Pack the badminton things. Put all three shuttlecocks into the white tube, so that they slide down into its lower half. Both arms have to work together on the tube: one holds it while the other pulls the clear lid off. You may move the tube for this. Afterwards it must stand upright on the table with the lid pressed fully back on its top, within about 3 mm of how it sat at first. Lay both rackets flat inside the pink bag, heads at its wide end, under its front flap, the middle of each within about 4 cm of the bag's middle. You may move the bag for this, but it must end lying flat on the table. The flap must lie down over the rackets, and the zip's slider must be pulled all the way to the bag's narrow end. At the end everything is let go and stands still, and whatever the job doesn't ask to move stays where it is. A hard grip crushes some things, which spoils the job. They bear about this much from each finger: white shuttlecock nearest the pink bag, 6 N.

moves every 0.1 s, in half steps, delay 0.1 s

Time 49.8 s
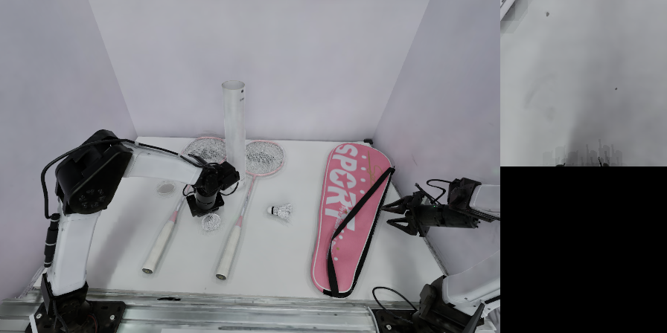C541 R607648362449567554452425546045 L464664378481594529586502551022

L470500465502444502500
L474502469502452504500
L484502482502468504500
L489502489500480504500
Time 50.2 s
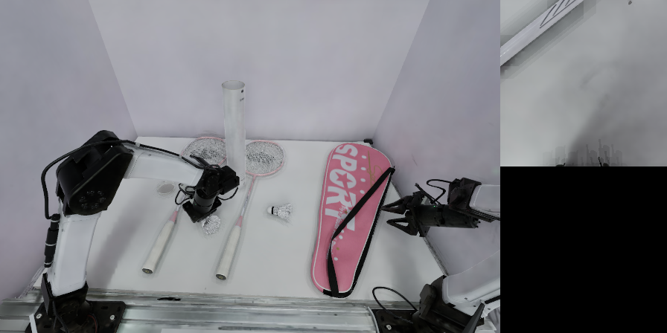C541 R608648362449567554451426546045 L461664374476594525573500569022

L495500495500490504534
L500498498502496504534
L500496500502500504522
hold
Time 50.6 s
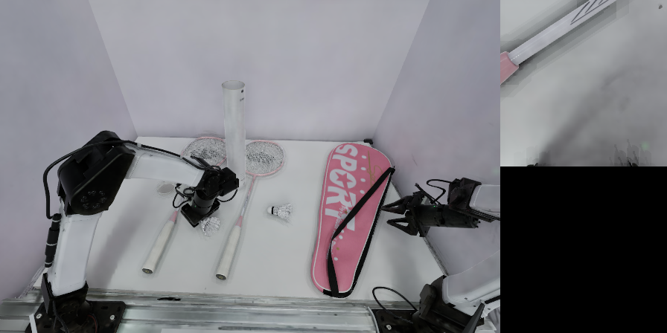C541 R608648362449567554451426546045 L460665373474594523568500574055

hold
hold
L500468504496504497500
L502440502489506489500
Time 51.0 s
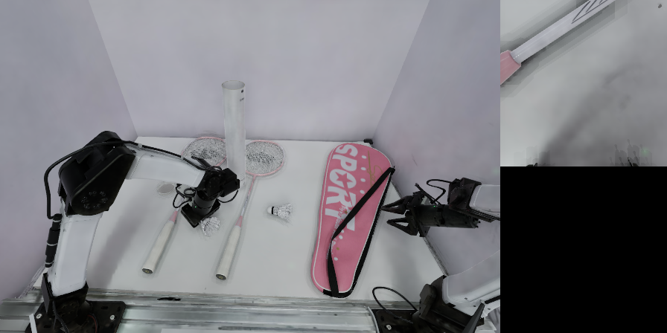C541 R608648362449567554451426546045 L460664373473593524568501573055

L502412502479512478500
L504398498472516471500
L500402496474516471500
L501414492470520467500
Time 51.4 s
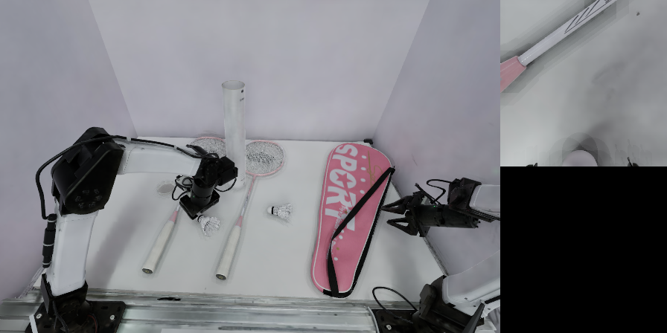C541 R608648362449567554451426546045 L460654375481597517570502571055

L504432483462526466500
L504446481460526467500
L504448485464524466500
L506462483473554475495
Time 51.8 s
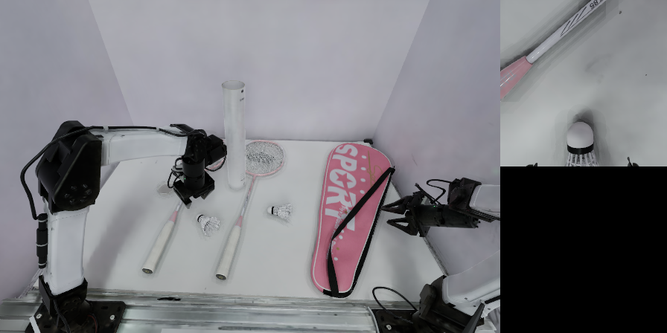C541 R608648362449567554451426546045 L460647375493600503575503566055

L508474481480582482495
L510484483487620490495
L509484489491646489495
L509484495495666491495
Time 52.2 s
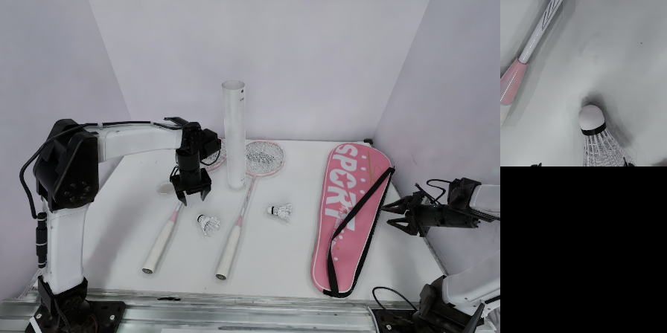C541 R608648362449567554451426546045 L461646372495600495596506528049

L510482499495676491500
L508484499497680490500
L508484499497682490500
L510484501497684490500
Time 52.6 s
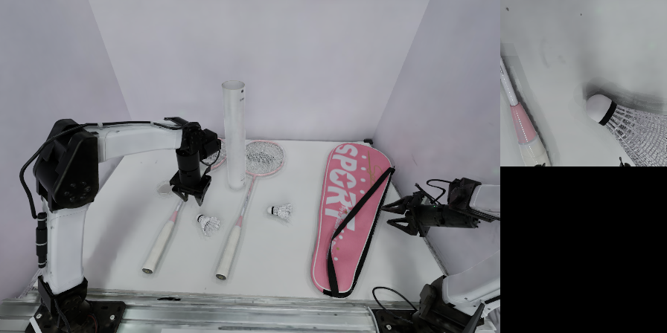C541 R608648362449567554451426546045 L461646371492600495592506461046

L510484499497688490500
L508484499497690490500
L508482499497694490500
L508482499497696490500
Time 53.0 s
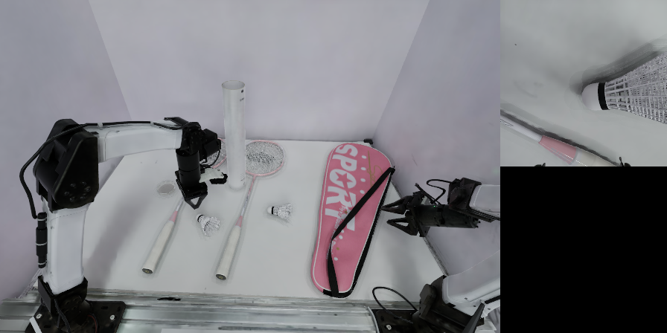C541 R608648362449567554451426546045 L460646369490599498537502407046

L508484499495698491500
L508484499497690490500
L510484499497680490500
L510492501494638485500
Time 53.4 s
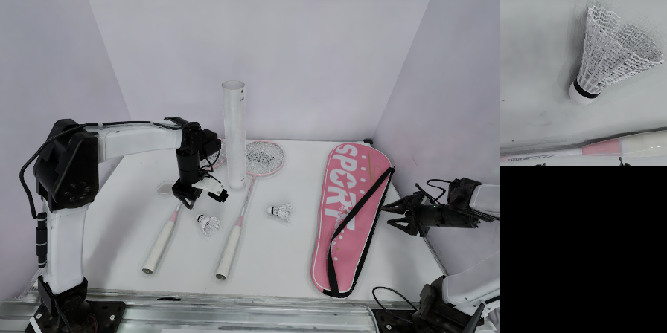C541 R608648362449567554451426546045 L459646369490599501452496412046

L510498501492594483500
L510504499491556479500
L512504499492530481500
L512510497490520481500
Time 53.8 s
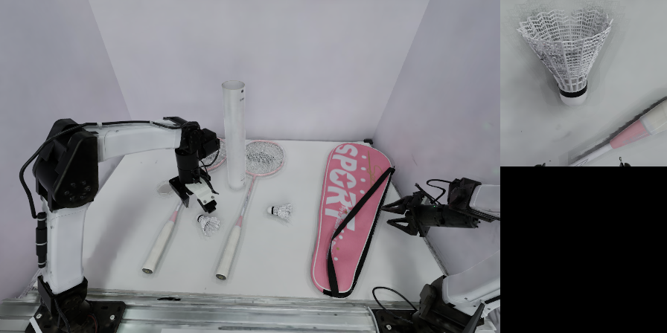C541 R608648362449567554451426546045 L458646369492600501424495435046

L511516495488514481500
L511522493485512480500
L511526493486510482500
L511524491486508484500
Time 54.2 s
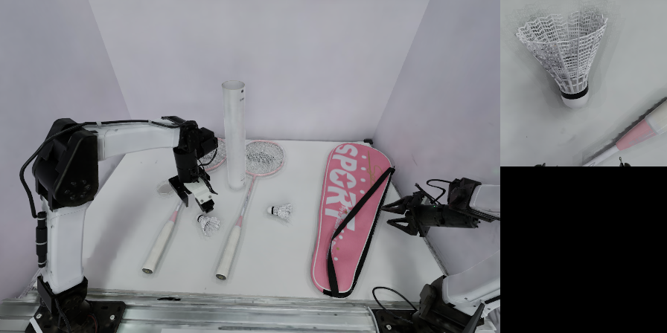C541 R608648362449567554451426546045 L458646370496600499421496439046

L511520489488508485500
L508514487488506487500
L507512489490504487500
L507512489491504489500
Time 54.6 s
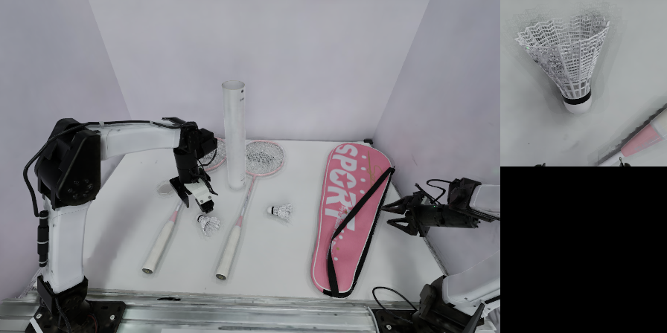C541 R608648362449567554451426546045 L459647370497600498420496441046

L505512489491502489500
L505510489493502491500
L505506491495502493500
L507502495497502494500
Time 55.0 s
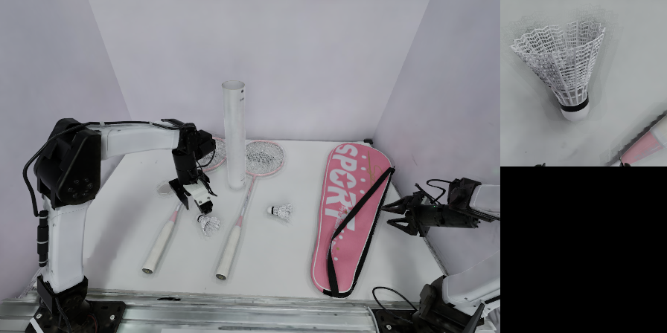C541 R608648362449567554451426546045 L459649368500600494419497441046

L506496499
L502496500
hold
hold
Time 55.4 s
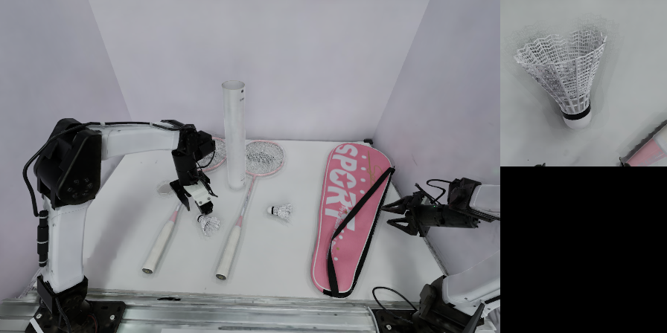C541 R608648362449567554451426546045 L460649368502600493419498442046

L498496502
hold
L498496502
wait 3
L500496502
L520518514507492495500
L537538524515484490500
L532560514511486493500
L520574502504488498500
L511570493498494502500
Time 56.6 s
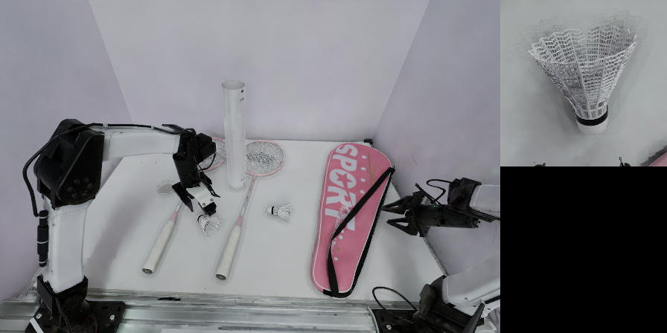C541 R608648362449567554451426546045 L461654370505600497422503438046

L509566491497496504500
L502560484495498505500
L498552480493498507500
L498538482495498507495
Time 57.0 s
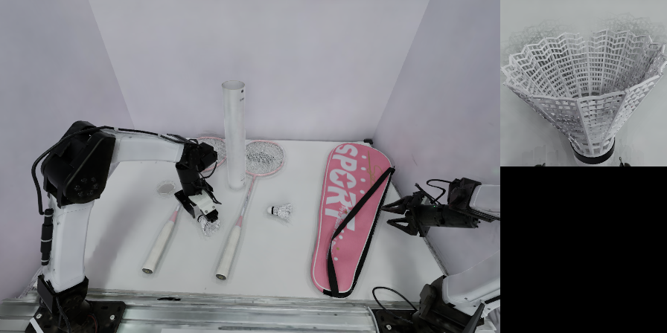C541 R608648362449567554451426546045 L461662369505600496423501437046

L502528486495498505495
L503522488497500504495
L503520488497500504495
L502520486497500504495
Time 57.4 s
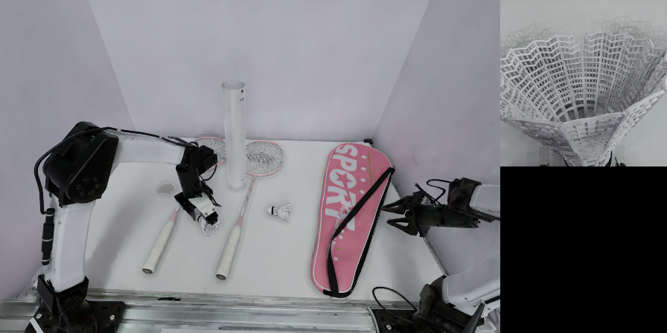C541 R608648362449567554451426546045 L461663369504600496423501437040

L502520486497500504495
L501518488497500504495
L499512492496498502495
L498504498500498502495
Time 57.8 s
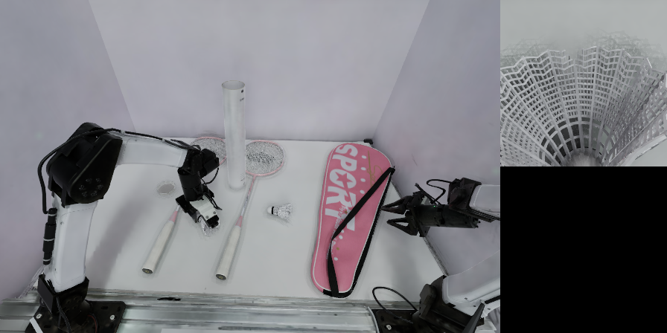C541 R608648362449567554451426546045 L462665367503600494422498437032

L498500502500498500495
L498498502500500500495
L498496502500500500495
L498496502500500500495
